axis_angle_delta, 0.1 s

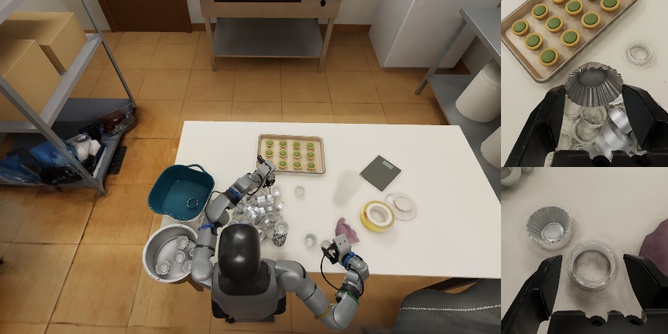R 146 -336 37, 72 35 -60, 43 -90 0, 60. L 409 -103 150, 56 -50 -66, -74 -66 -12, 52. Camera -193 -20 1123, 56 -1 -83, -3 -100 -1

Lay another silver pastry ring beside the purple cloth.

right position: 0.0 0.0 0.0; rotation: -0.21 0.96 0.20 0.1; gripper: 6.0
left position: 0.3 0.1 0.8; rotation: 0.27 -0.96 -0.02 1.8; gripper: 4.7
